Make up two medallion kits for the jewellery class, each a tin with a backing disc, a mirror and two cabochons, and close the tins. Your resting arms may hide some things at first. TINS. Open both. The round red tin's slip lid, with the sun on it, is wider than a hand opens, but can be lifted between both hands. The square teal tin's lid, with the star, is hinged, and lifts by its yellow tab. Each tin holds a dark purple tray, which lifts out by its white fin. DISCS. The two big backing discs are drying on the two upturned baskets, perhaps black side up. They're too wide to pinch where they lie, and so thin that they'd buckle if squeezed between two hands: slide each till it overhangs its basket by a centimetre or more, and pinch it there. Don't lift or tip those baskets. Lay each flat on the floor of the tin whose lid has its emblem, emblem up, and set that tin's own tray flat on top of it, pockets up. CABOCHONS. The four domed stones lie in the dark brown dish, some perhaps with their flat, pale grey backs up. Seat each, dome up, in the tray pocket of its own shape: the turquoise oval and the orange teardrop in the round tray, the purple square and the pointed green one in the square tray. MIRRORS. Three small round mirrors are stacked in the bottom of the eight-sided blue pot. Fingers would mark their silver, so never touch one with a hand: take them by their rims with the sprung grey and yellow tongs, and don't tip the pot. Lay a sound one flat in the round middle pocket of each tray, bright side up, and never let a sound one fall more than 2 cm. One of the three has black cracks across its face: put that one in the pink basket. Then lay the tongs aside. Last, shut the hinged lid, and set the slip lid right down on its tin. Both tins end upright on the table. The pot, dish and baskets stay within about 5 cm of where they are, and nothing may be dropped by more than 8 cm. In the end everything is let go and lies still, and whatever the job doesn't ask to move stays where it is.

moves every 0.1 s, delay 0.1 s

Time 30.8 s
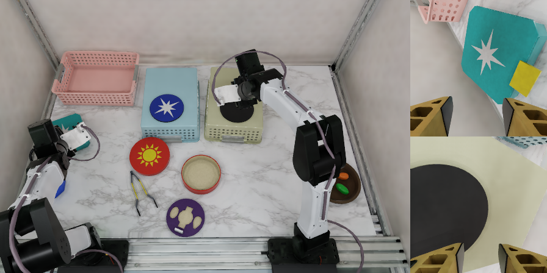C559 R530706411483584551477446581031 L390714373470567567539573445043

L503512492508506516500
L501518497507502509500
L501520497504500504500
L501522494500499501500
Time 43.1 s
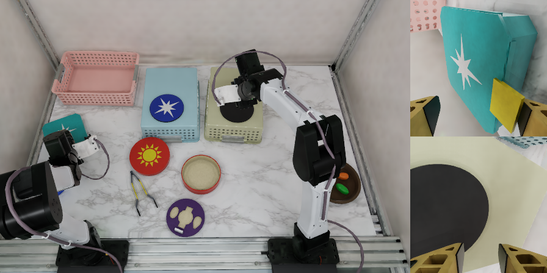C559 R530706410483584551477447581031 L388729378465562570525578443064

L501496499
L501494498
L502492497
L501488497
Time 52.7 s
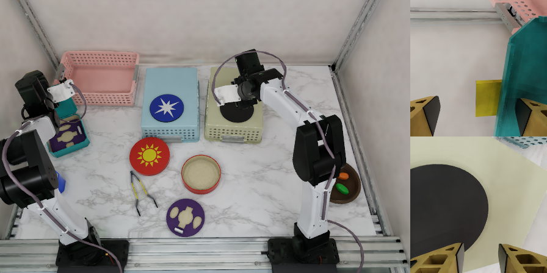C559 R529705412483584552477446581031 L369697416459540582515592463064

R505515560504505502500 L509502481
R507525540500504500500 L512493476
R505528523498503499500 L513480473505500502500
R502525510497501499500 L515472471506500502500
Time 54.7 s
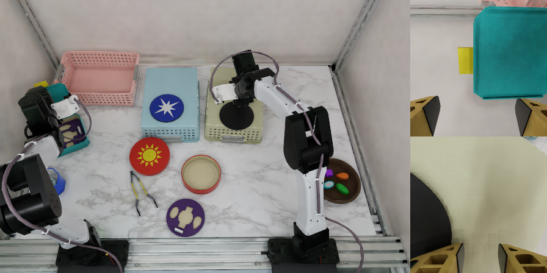C559 R529715419485585550478448582031 L376697401459541581515591462065

R500505478494498498500
R501500483496499499500
R501494485497499500500
R502485487499500500500
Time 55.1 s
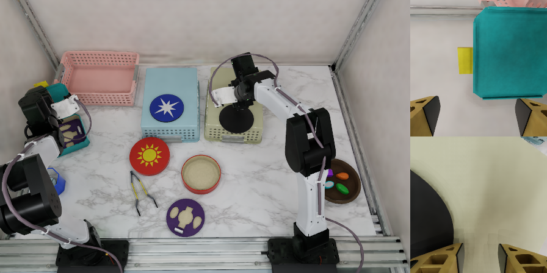C559 R529715415485586549477449583031 L376697401459541581516591462065

R502476490501500501500
R499462494506500501500
R496452497509501500500
R490453500517501501500
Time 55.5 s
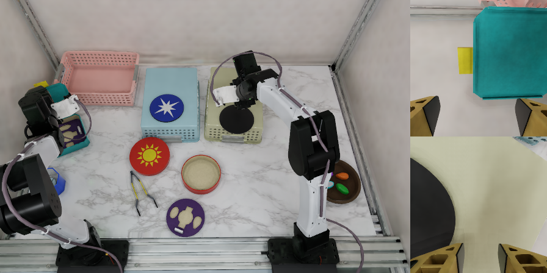C559 R529709413484585550477448582031 L376697401459541581516591462065

R485456502524502501500
R486465497526503502500
R487469495526504502500
R490470494526505504500
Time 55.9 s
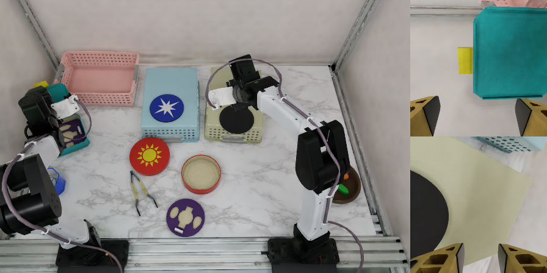C559 R525702408484577562474436572031 L376697401459541581516591462065

R491467493527506505500
R494466490527506508500
R496465487527507509500
R499465485527507510500
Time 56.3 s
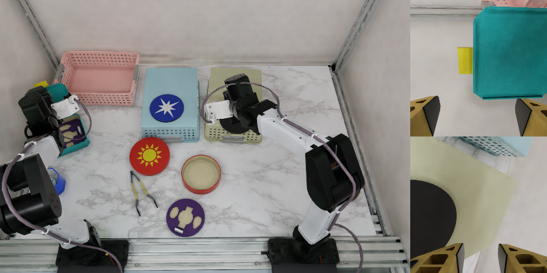C559 R523701400485565575473425560031 L376697401459541581516591462065

R500465483527507511500
R502466480526507513500
R505466478526508514500
R509467476525508516500
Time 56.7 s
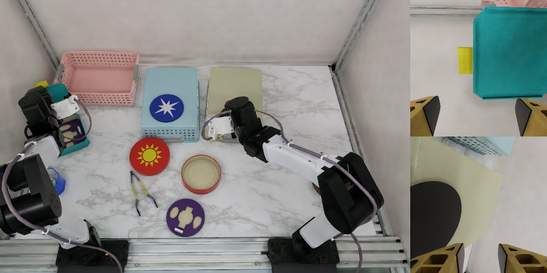C559 R524699390484550585477414546031 L376697401459541581516591462065

R512468475525508517500
R514470473524508518500
R514472472523507518500
R513477476521506518500
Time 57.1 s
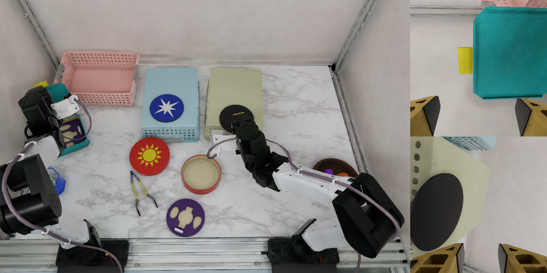C559 R527698379483534592485406532031 L376697401459541581516591462065

R513481481519506518500
R510488488516505517500
R507493493514504515500
R503498499512503514500
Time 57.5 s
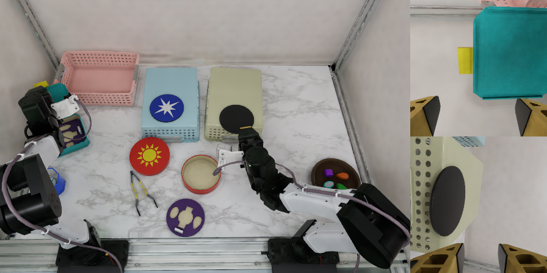C559 R531701371482522596492403521031 L376697401459541581516591462065

R500505503509503512500
R499512504506502509500
R499513505505502508500
R501514503503502506500
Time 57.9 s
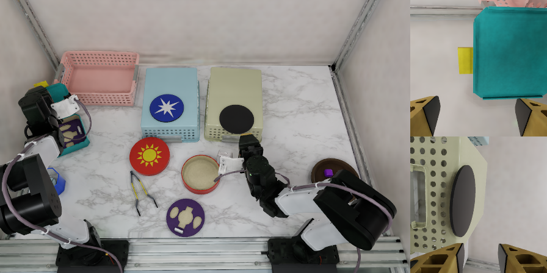C559 R532709371482520596494402519031 L376697401459541581516591462065

R502515502501502504500
R502504502502503505500
R501496503503503506500
R501492504504503506500
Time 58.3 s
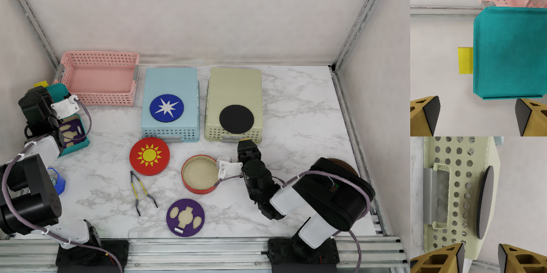C559 R532716370483523596491403522031 L376697401459541581516591462065

R501492503504503506500
R501493503503503506500
R502494503503502505500
R501495502502502505500
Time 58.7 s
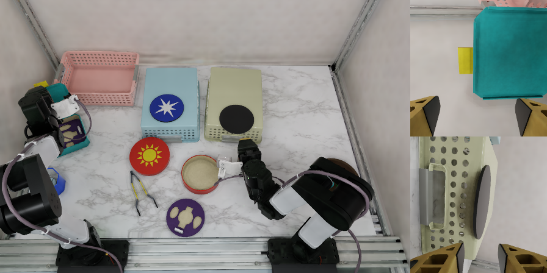C559 R532715371483521596493402520031 L376697401459541581516591462065

R501496502502501504500
R501498501
hold
hold
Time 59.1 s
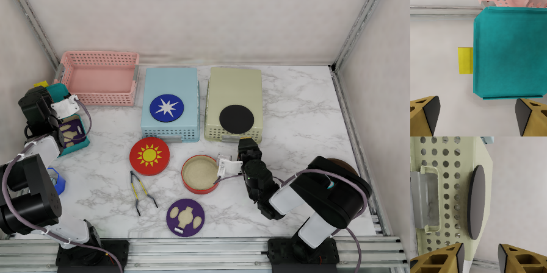C559 R532714371483518597497402518031 L376697401459541581516591462065

hold
hold
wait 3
R501506507499497499500
R503512515499495499500
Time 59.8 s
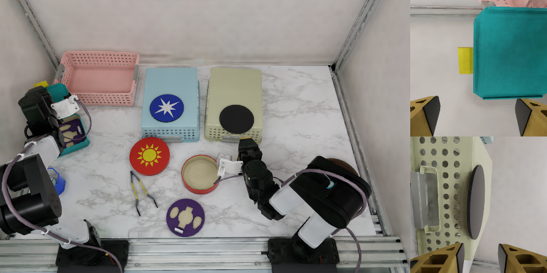C559 R532714371483518597498402518031 L376697401459541581516591462065

R500512522499496499500
R491505525501496499500
R483494526504496501500
R481490527505497502500
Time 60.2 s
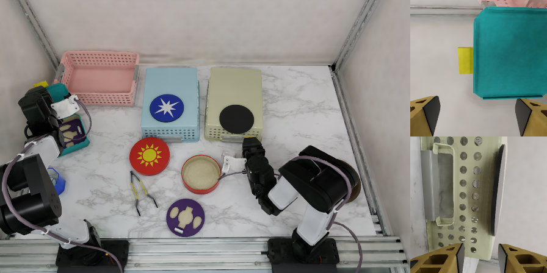C559 R536720376487523596496403523031 L376697401459541581516591462065

R486492521504497501500
R490494516503498500500
R491494511503497499500
R491493508502497499500
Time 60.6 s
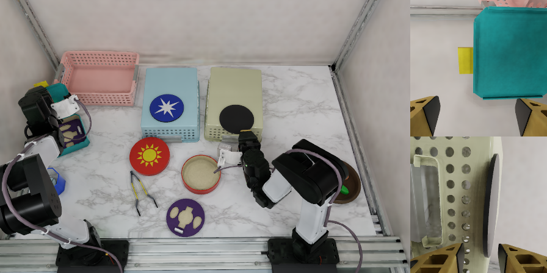C559 R533720381487521597498402521031 L376697401459541581516591462065

R492493507502497499500
R492492507502497499500
R493493506502497499500
R493493506502497499500
R494495505502497499500
